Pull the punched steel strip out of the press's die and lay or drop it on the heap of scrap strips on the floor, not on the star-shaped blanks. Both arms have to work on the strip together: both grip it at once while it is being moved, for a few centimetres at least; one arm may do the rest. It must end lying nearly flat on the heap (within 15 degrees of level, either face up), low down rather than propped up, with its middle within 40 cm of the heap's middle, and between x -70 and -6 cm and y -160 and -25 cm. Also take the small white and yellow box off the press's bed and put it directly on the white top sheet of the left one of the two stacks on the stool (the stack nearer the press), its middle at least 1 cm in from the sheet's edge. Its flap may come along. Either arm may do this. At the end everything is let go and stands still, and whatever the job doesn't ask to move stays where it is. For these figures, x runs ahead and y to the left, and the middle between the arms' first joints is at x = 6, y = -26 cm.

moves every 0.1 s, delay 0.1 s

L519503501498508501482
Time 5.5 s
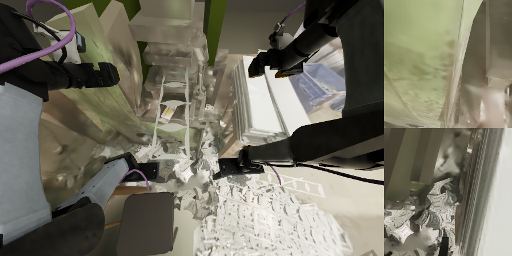C561 R571568343497590543600500508093 L423563336495554584600499506093

L537506501496516502482
L562512496492528504490
L575515490490536507500
L581518478488542510500
L582518468488544513500
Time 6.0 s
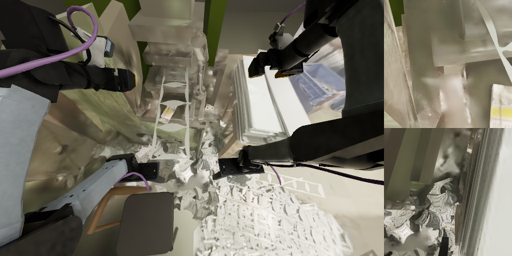C561 R571568343497590543600500508093 L444567335520561577597500474075

L572515458489544515500
L562513453491543516500
L544513454492539518500
L532515455492536519500
L523517456491536521500
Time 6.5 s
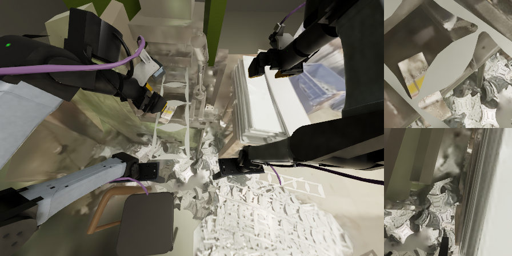C561 R571568343497590543600500508093 L473574320547576546564506424075

L517518456491537523500
L511517458491536524500
L505516459492535523500
L498512467494529519500
L494507474495523515500
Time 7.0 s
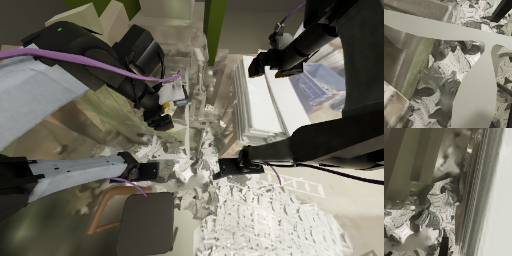C561 R571568343497590543600500508093 L483582305538591514521506402075

L493502484497514510500
L494499490498509507500
L494498493499505504500
L495497494499504503500
L496498495499503503500
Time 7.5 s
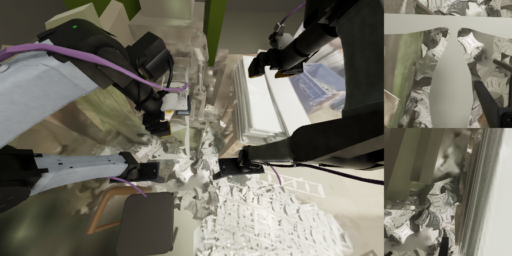C561 R571568343497590543600500508093 L482583302532595507507505400075

L496497495499503503500
L496497495499502502500
L496497495499502502500
L496497496499502502500
L496497496499502502500
L496497496499502502500
L496497496499502502500
L496497496499502502500
L497498496
L498499497
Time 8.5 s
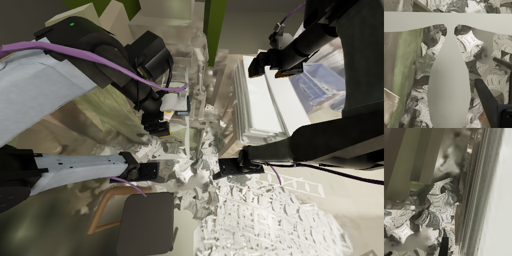C561 R571568343497590543600500508093 L482583301531595507505505400075

L499500498
hold
hold
hold
L500509501498501502500
L500517503496502503500
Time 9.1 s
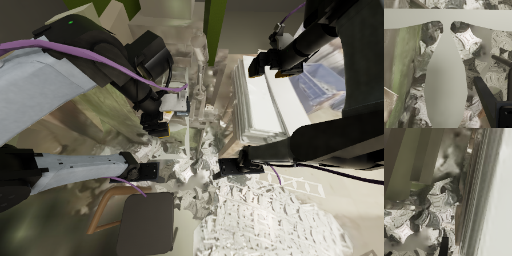C561 R571568343497590543600500508093 L481583301530595506504505400075

L501529504494503505500
L501540503492503505500
L503540502494502503500
L508535503
L510525503500500497500
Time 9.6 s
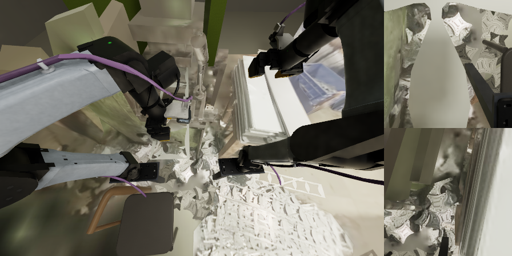C561 R571568343497590543600500508093 L480593300522598497501497400075

L510519503500500496500
L509512502500499496500
L507509501500499497500
L505507500499499497460
L504507499499499498460
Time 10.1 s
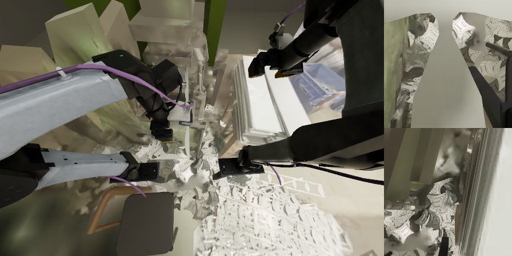C561 R571568343497590543600500508093 L482597302523597499500499400066

L503507498498499498460
L503507498498499498464
L503507498498499498465
L503507498498499499465
L502507498
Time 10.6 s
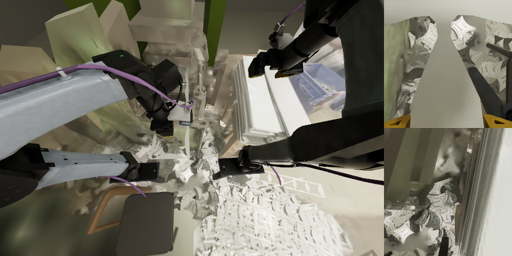C561 R571568343497590543600500508093 L482597302523597499500499400036

R494501496501497500500 L502504494498498499490
R489501492502493501500 L502502491498498498490
R474502480504485502500 L503495481497496498490
R459499470507476503500 L502489472496495499490
R445497462510468505500 L503487455497492498490
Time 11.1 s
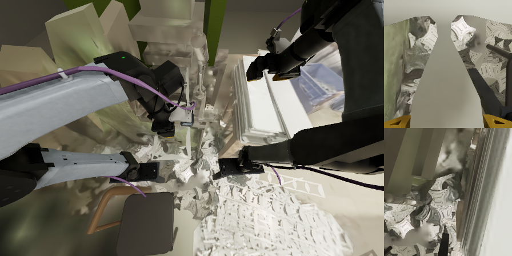C561 R568570340494591542599501514093 L484597300523597499501499400036

R440497459511464506500 L503485443497489498490
R439500459511463507500 L503488434498486498490
R439501460510463507500 L502495435499483500490
R439501462510463507500 L504500440499480501490
R439500463510464508500 L506502445500477501490
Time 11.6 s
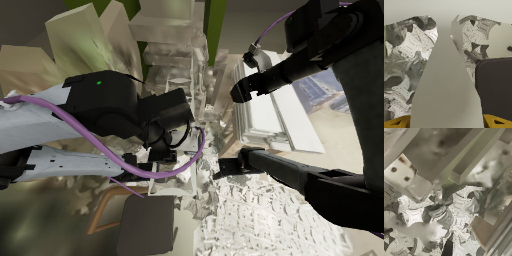C561 R546572323469585542583502556093 L488592273525597496498496400036

R439500470509464507500 L511503447500476500490
R438499476508466507500 L517502448501477500490
R436498488507467506495 L525500448501477498490
R435498496506468505495 L531494446500479494490
R432500510504468503493 L532492445500481492490
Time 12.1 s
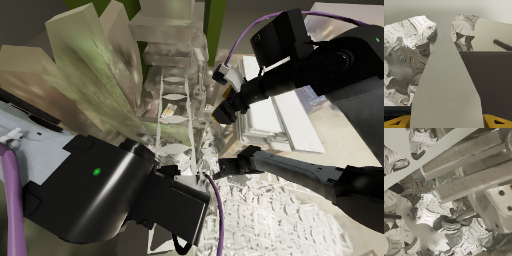C561 R523573311447580528545499589090 L490595247517598500507498400036

R429500518503466502495 L532492445500482492490
R426494525504463502492 L532493444501484493490
R424488527505461504494 L531495444501485493490
R432486523505463504493 L528495449501487493490
R441488517503466504500 L524496456501488494490
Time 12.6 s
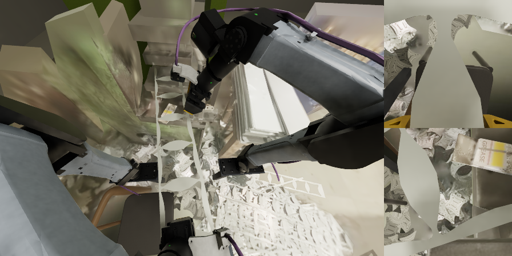C561 R495578322446584503507500600079 L500595221520598501517498402036

R461493505500473501500 L519495470501490495490
R477497496498479500500 L515495480501491496490
R492498488497486499500 L508495492501492497490
R499497485496490499500 L505496498501493497490
R501497485496493499500 L503497502501494498490
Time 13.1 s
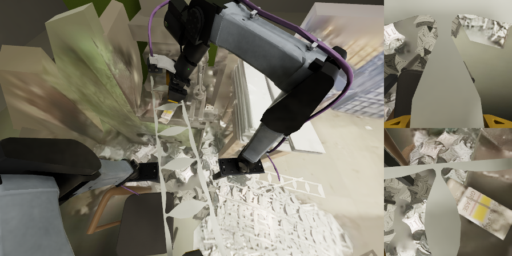C561 R481576330445583494482495598076 L506595208523597503522498402036

R500498487495495500500 L503497504501494498490
R500500488495496500500 L504497504501494498490
R500500489495496500500 L504497504501494498490
R500500489495496499500 L504497503501495498490
R500500489495497499500 L504497504501495498490
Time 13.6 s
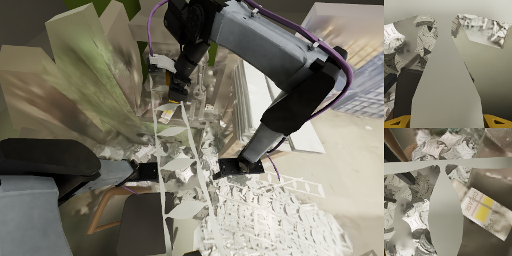C561 R481576329445583493479495598076 L505595208523597503522498403036

R500500490495497499500 L504497504501495498490
R499500490495497500500 L504497504501495498490
R499500490495497500500 L504497503501495498490
R499500490495497500500 L504497504501495498490
R499500490495497500500 L504497503501495498490
R499500490495497500500 L504498503501495498490
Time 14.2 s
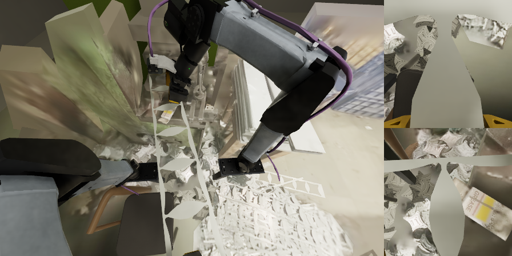C561 R481576329445583492479496598076 L505595208524597503523497403036

R499500492496497500500 L504498503501495498490
R500499494498498500500 L504498503501496498490
R500499496 L503498503501496498490
R500498497 L504498503501496498490
R500498498 L504498503501496498490
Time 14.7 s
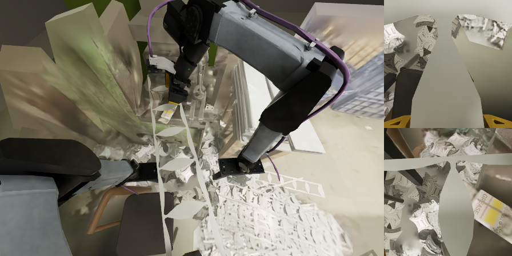C561 R481576327445583488477499597076 L506594208524597503524497403036

R501498498 L504498503501496498490
R501498499 L504498503501496498490
R501498499 L504498503501496498490
R500498499 L503499503501497499490
R500498499 L502499502
R500498499
R501498499
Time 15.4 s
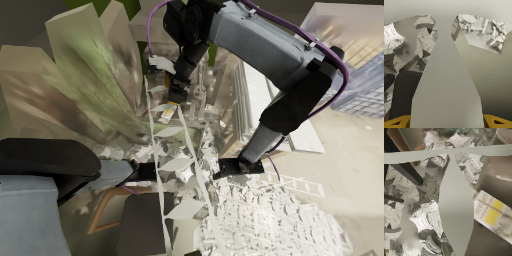C561 R480576327445583488477499597076 L506594208525597504526497404036

R501498499
hold
hold
R500498499
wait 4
R493511505503499499500
R486524511505497499500
R479541513506496498500
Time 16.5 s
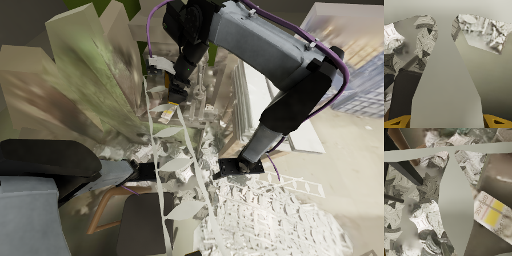C561 R480576327445583488476498597076 L506594208525597504527497404036

R474556518507495497500
R474559516505498497500
R475552513504502498500
R478541509504503499500
R480534507503504500500
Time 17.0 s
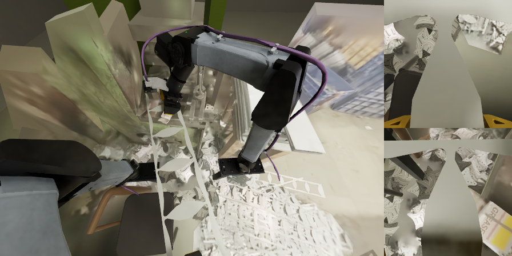C561 R473594327450585484469500595076 L506594208525597504527497404036

R485529505502504500500
R490527503500504499500
R497516502500503498500
R502505502500502498500
R503504502500502498460
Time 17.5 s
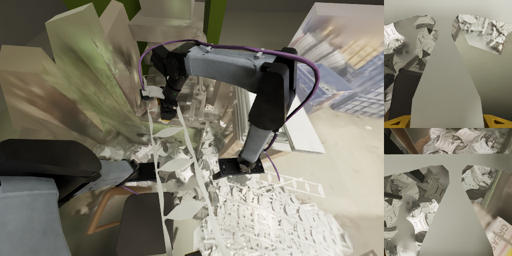C561 R469600325450585484469500595076 L506594208525597504527497404036

R503504503500502498460
R503504503500502498460
R503504503500502498462
R503503503500502499465
R502503503500502499465
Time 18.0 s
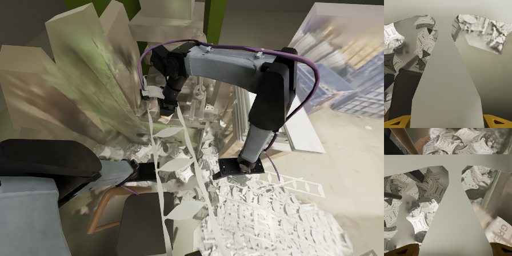C561 R469600325450585484469500595036 L506594208525597504527497404036

R502503503500502499465
R504503498 L501500496
R506502493 L502500491
R510500480 L507499479
R515498469 L510499468
R516496464500503498490 L509500462
R515495465500503499490 L506501463
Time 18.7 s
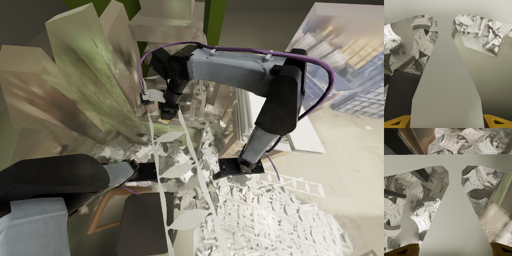C561 R471599318451586483468500595036 L510593202525597505529497404036

R511495475500504500490 L502502472
R508495482500504500490 L499503479
R505495491500504501490 L496504488
R503497495500503501490 L495504492
R504499497499503501490 L495504494
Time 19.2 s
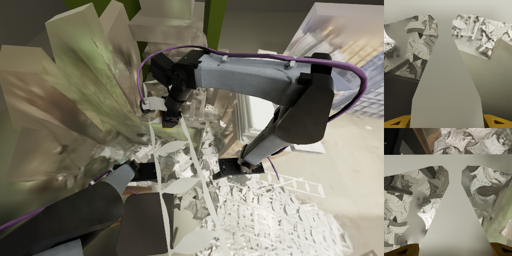C561 R474598310452586484468500595036 L513592194527596506529498404036

R504499498499503501490 L496504495
R504499498499503501490 L496504495
R503498498500503501490 L496504495
R503498498500503501490 L495505495
R503498498500503501490 L495505495
R503498498500503501490 L495505495
R503498498500503501490 L495505495
R503498499500503501490 L496505496
R501498499 L497504497
R500498500 L498504498
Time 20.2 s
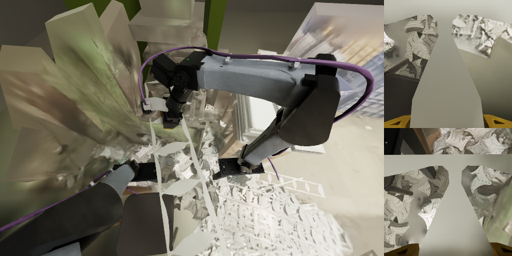C561 R475598309452586484469500595036 L512592193526596505527498404036

L498503498
L498503499
L498503499
L498503498
L498503498
L498503498
L498503498
L498503498
L499503499
L499503499
L499502499
L499502499499500501540
L499503498499500501540
L499503498499500501540
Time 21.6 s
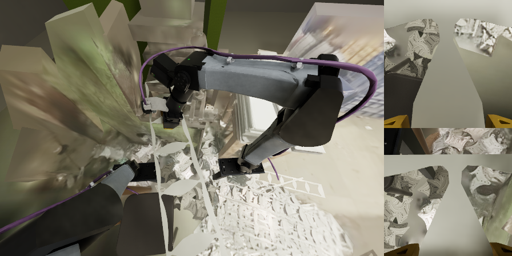C561 R475598309452586485471500596036 L511593193526596506526499404057

L501502496497499500515
L502502495497499500510
R500499501501497501490 L502502494497499500500
L503502494497499500500
L503502494496499499500
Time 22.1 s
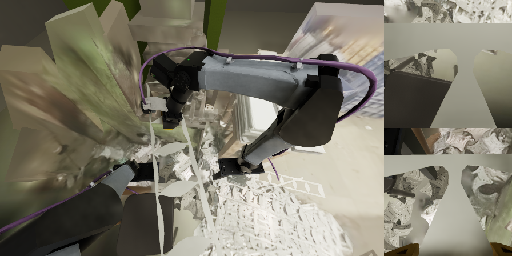C561 R475598309452586485472501596036 L510593194524597508526501403087

L504501493496499499500
L500489492492500496500
L497477492489502493500
L493461493484503489500
L491444495478504485500
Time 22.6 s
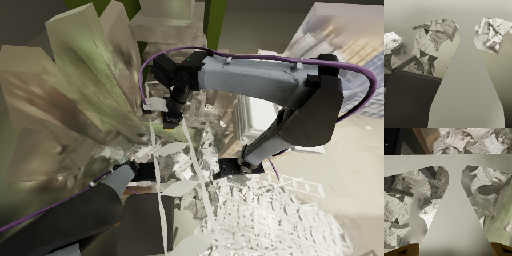C561 R475598309452586485470500596036 L510593195524597508525502403087

L493433494473506481500
L496431493472507480500
R502499493 L500436490472511479500
R505499488 L503441487472515479500
R513497472500499500490 L503442488473519477500
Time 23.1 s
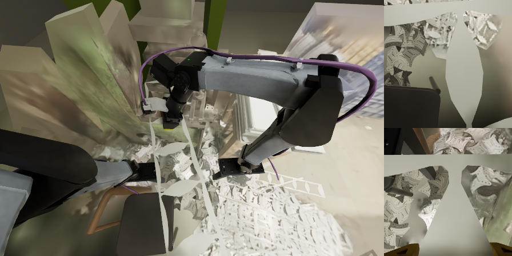C561 R475598309451586485470500595036 L505573198541590487515479403087

R520496458 L503437489472521474500
R528494439500499500490 L502434494474522471500
R534494432501500499490 L501433497475522469500
R537497429501501499490 L498439502479520470500
R538501429501502498490 L496446506482518471500
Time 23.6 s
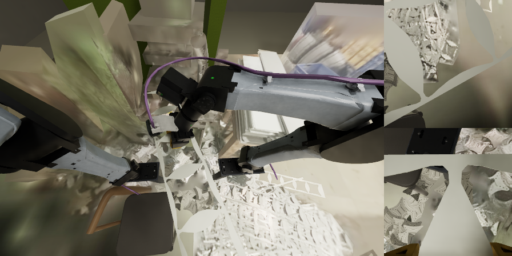C561 R485594286451585480461499592036 L503559203554575462487462408087

R539510432501502497490 L493455512486515474500
R539516434501503496490 L491462517488512476500
R538524437502503496490 L491467522489509478500
R534528440502503498490 L491470525490507478500
R529533442502503500490 L493475526491504479500
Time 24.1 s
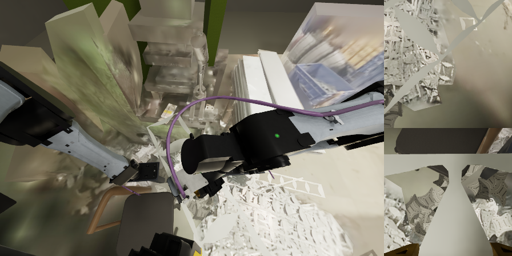C561 R504598252458586473446500584036 L499553216563562454470465411087

R523534443501503503490 L494478527492503480500
R519534441500502506490 L498484527494501481500
R516534438498501507490 L501488527495499482500
R515539436497499507490 L506493528498497483491
R515541435496497507490 L510496530499495484491
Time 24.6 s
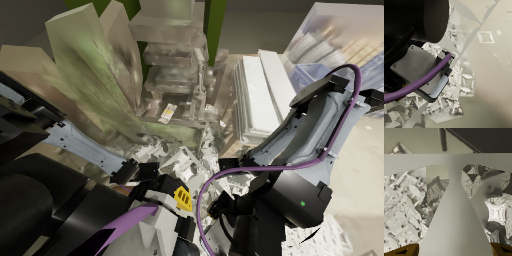C561 R523614227468590471431499573036 L496557233572557461471474408085

R515544434494494508490 L516498543505490482494
R516546433492492508490 L520499555509486480500
R518549433491489508490 L517499570512480482500
R519550433490487508490 L513499579512475484500
R520551433489485507490 L504500582511471487500
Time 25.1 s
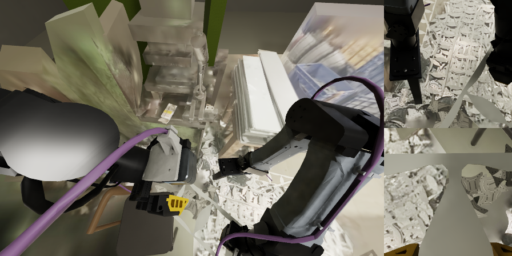C561 R537637206476592468417498556036 L499567260581559493497491400078

R521552433488483507490 L497503583511470489500
R523555436488481505490 L489504577509470490500
R525556435487479504490 L486504573508471490500
R526559436486479502490 L488507560505474490500
R527562439485479501490 L491508553503476490500
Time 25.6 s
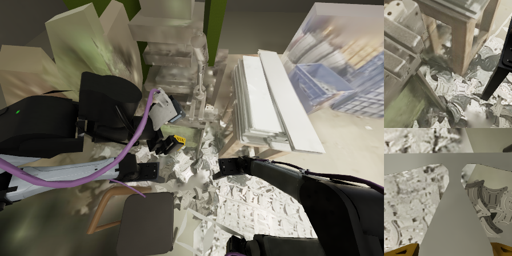C561 R548666191484592464406497534036 L490578294568562538546504411078

R526568450486480499490 L495509549503479489500
R525572460488481498490 L496510551503478488500
R525575468489482497490 L495512554504478487500
R525577473490482497490 L495513554506479487500
R527579476490482497490 L492512553507480487500
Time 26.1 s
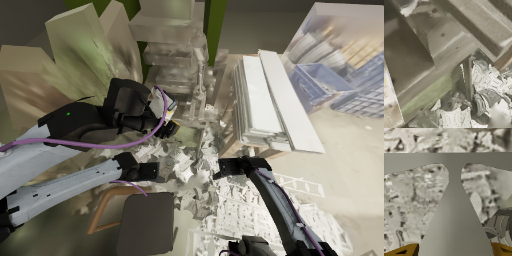C561 R558698178499590457401504510036 L480592312548568555572505431078

R528581480491481496490 L491510551509481487500
R528581484493481496490 L489508547510482487500
R528582488495481496490 L488507543510483487500
R525573493496483496490 L489504537510485488500
R523566500498485496490 L491501533511487489500
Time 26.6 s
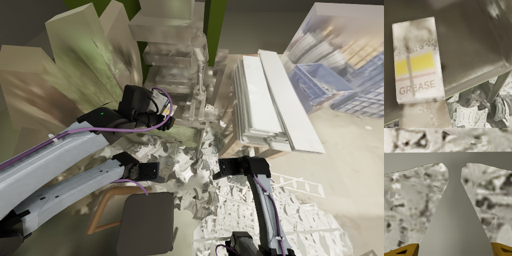C561 R567730169515586452401510487036 L470607325531571563587505451078

R518551510502489497490 L496497523509492490500
R514541515504492498490 L498495515507494491500
R509528519505495499490 L503489512508497491500
R506520518504497500490 L506486511509498491500
R504516519504499500490 L508486511509499491500
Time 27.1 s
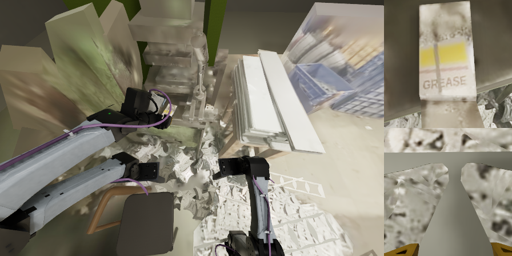C561 R572744165524584451404513476036 L465612328525573564591505459078

R503516519504499500490 L508486511509499491500
R503516519504499500490 L508486511509499491500
R502516519504499500490 L508486511509499491500
R502516518504500501490 L508486511509499491500
R502516518504500501490 L508485511509499491500
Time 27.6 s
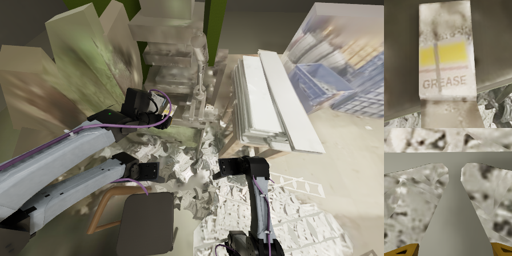C561 R572744165525584451404513475036 L465613328525573564591505460078

R502516518504500501490 L508483511509499491500
R502516518504500501490 L507483510508500493500
R501516518504500501490 L507486509507500494500
R501516518504500501490 L507487508506501495500
R501514518504500501490 L507487508506501495500
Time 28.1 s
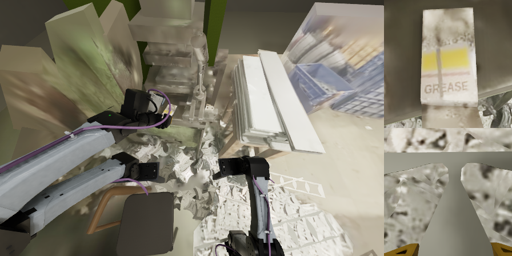C561 R573744166525584451404513474036 L465612329525571566592503462078

R501511514503500501490 L507487508506501495500
R500510512 L507487508506501495500
R500510512 L507487508506501495500
R500510512 L507487508506501495500
R500510512 L507487508506501495500
R500510512 L506488507506501495500
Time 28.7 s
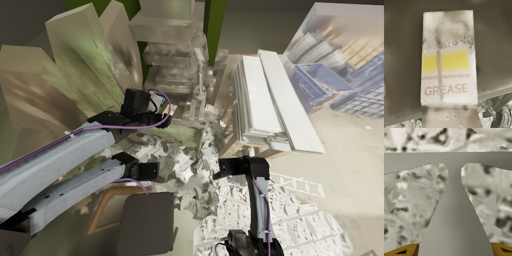C561 R573745167525584452404514474036 L466612330526570567592503462078

R500509511 L505491505504501496500
R500506507 L504494503503501498500
R499502502 L503497501
R498499498 L502498501
R498499498 L502498500
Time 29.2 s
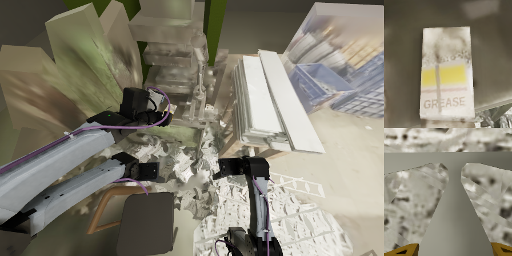C561 R573748170525585454404514474036 L467610331528567569592501462078

R498499498 L502498500
R498499498 L502499500
R498499498 L502499500
R498499498 L502498500
R498499498 L502499500
R498499498 L502499500
R499499498 L502499500
R499499498 L502499500
R500499498 L502499500
R500499498 L502499500
R500499498
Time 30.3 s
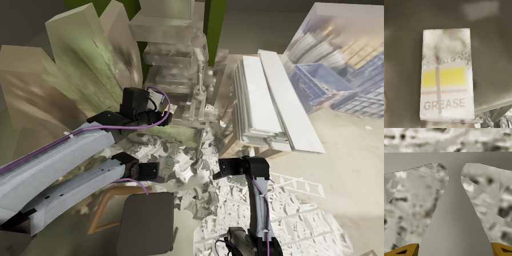C561 R573748170524586454404514475036 L467609331528566570592501462078

R500499498
R500499498
R500499498500500500540 L505499509503501498500
R500499498500500500540 L510498519506502497500
R500499499500500500537 L515500532508503496500
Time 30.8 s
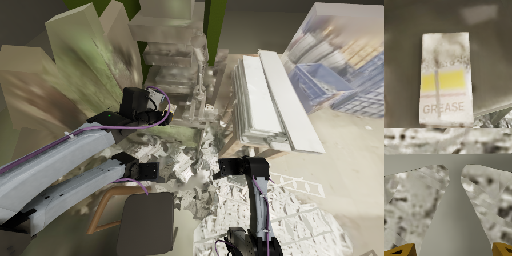C561 R573748170524585454404513475056 L467609332529564571592501461078

R500499500500500500506 L517503541509503496500
L512514537506501498500
L508520530504500500500
R500494502 L504521518503500501500
R499489505 L501523512501499501500
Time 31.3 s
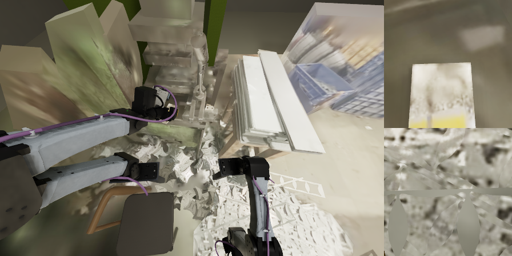C561 R573748170524585454404513475077 L472616343532562572592499460078

R499475509 L498523507
R498460505 L498521506
R497445493494500500500 L498518505500499502500
R496438482490500500500 L498515504
R496446480490501500500 L497510502498499503500
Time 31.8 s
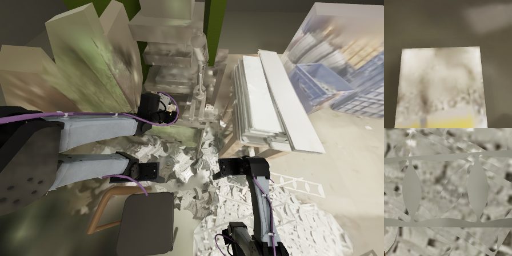C561 R573741182524589461404516476077 L472624344531563571592499461078

R497459484492500500500 L495509498496500504500
R497474488494500500500 L494509497495499504495
R497484491495500500500 L495510497495499504495
R497487490496500500500 L494510497496499504492
R497487488495500500500 L494509497496499504492
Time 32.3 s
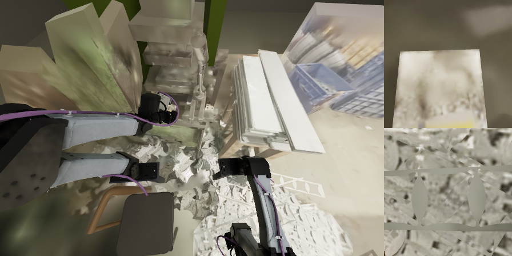C561 R573732180525587458404515475077 L473625345532562572592499460072

R497488488496500500500 L494509497496499504492
R497488488496500500500 L494509497496499504492
R497488489496500500500 L494510497496499504492
R497488489496500500500 L494509497496499504492
R497488489496500501500 L494509497496499504492
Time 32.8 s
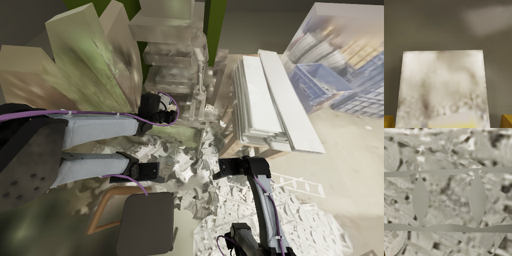C561 R573732180525587457404515475077 L473625345532562572592499460057

R496488489496501501500 L494509497496499504492
R496488489496501501500 L495509497496499504492
R496488489496501501500 L495509497496499504495
R496488489496500501500 L495509497496499504495
R496488489496500501500 L495498497495500504506
